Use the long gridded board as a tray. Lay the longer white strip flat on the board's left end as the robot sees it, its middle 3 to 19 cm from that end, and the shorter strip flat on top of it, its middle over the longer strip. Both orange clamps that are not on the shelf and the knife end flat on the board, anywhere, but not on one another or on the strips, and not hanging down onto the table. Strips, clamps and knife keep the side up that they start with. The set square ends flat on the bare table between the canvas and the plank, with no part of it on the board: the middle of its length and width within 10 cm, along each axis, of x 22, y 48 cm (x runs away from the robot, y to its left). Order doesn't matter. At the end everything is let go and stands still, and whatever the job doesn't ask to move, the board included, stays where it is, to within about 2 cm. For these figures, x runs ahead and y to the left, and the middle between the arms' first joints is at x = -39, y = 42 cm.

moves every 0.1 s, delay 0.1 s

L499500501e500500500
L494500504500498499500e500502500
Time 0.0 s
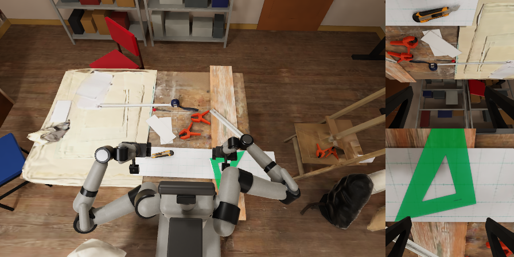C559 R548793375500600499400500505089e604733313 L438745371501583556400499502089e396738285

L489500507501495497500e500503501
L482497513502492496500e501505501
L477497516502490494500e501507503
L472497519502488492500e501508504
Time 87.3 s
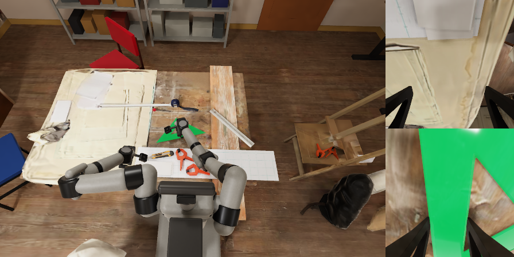C559 R485827435500600498477501597043e522751355 L407801373474596501495499400089e395697309

Re504496503
Re504496503
hold
R502502501
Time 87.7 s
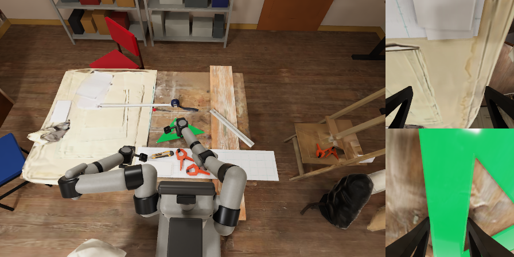C559 R484827435500600499476501597043e521749356 L407801373474596501495499400089e395697309

R502502501
hold
hold
hold
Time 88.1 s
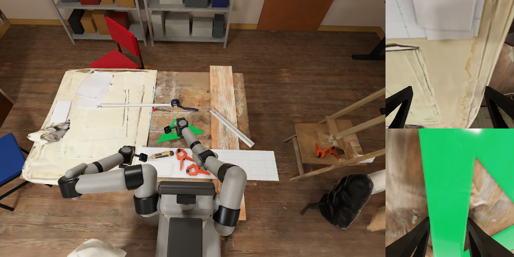C559 R485827435500600499476501597043e522749356 L407801373474596501495499400089e395697309

hold
hold
R500500500500500500518
R500500499500500500518
R500500499500500500516
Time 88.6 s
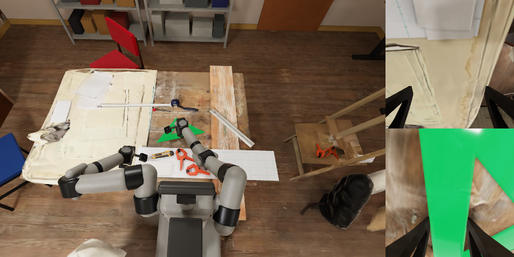C559 R485827435500600499475501597050e522749356 L407801373474596501495499400089e395697309

R500500500
R500500500
hold
hold
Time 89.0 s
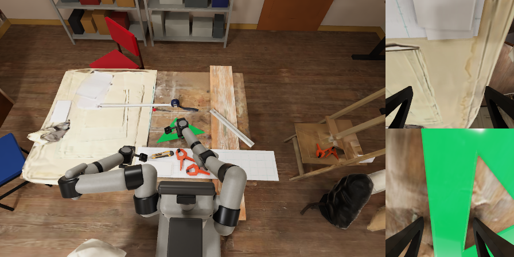C559 R485827435501600500475500597059e522749356 L407801373474596501495499400089e395697309

hold
hold
hold
hold
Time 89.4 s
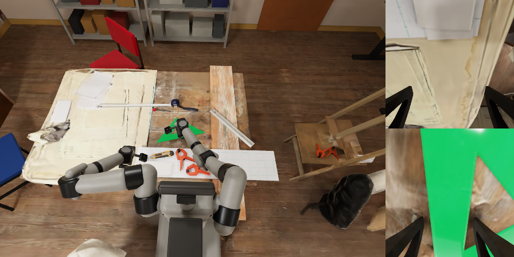C559 R485827435500600500475500597059e523750356 L407801373474596501495499400089e395697309

hold
R501485499
R502470498
R510463493
R519464487e539512495
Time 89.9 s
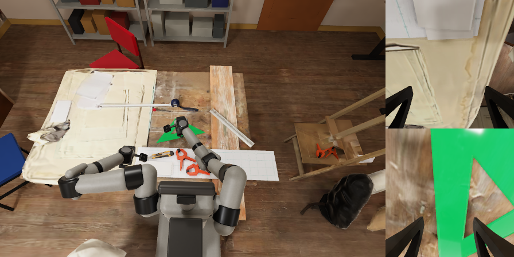C559 R485819434499600500475500597059e528753354 L407801373474596501495499400089e395697309

R523467482e548499501
R528468483
R526468490
R519469495e534468511
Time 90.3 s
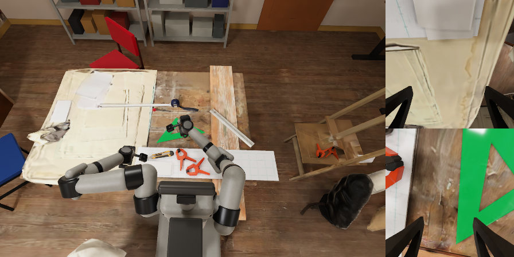C559 R490808427499600498476501597059e543755353 L407801373474596501495499400089e395697309

R512483498e518479507
R508493504
R502498504
R501499503
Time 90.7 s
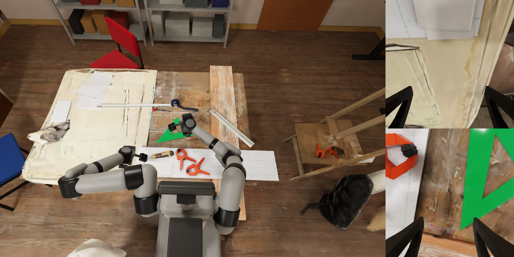C559 R494800424500600498475502597059e552746355 L407801373474596501495499400089e395697309

R501499503
R501498503
R501499502
R501499502
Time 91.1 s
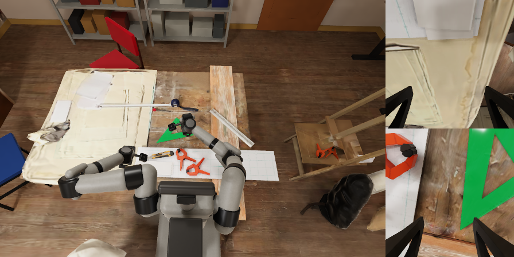C559 R494800424500600499475501597059e552746355 L407801373474596501495499400089e395697309

R501499502
hold
hold
hold
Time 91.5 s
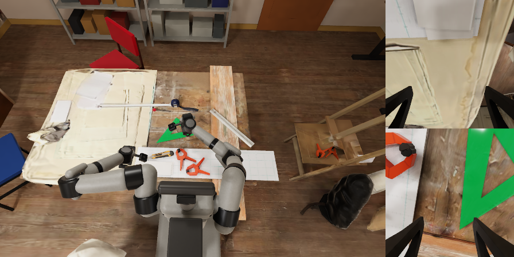C559 R495800425500600499475501597059e552746355 L407801373474596501495499400089e395697309

hold
hold
hold
hold
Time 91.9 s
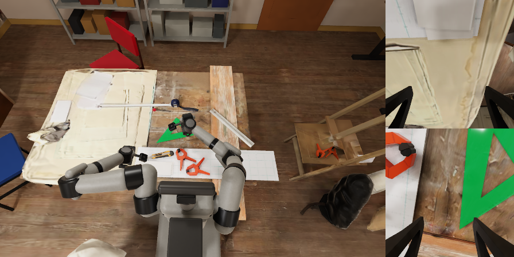C559 R495800425500600499475501597059e552746355 L407801373474596501495499400089e395697309

done
